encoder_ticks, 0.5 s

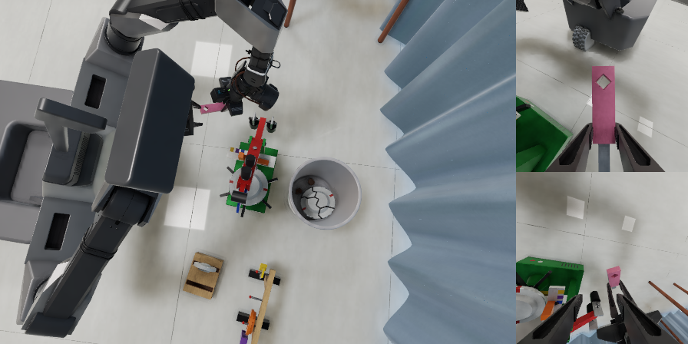R joints 77 144 -95 3 -41 -134, 151 172 339, 27 31 -91, -21 94 25, 43. L joints -13 118 -56 20 -4 139, 197 246 257, -47 -10 -87, -45 88 14, 26. Camera 365 -89 1080, -2 16 -99, 99 15 0
2924,3681,963,2081,1577,520,43,1899,3391,1411,2275,2001,3634,26

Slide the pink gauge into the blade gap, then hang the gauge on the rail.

2939,3749,860,2111,1552,406,44,1902,3386,1413,2275,2001,3633,0
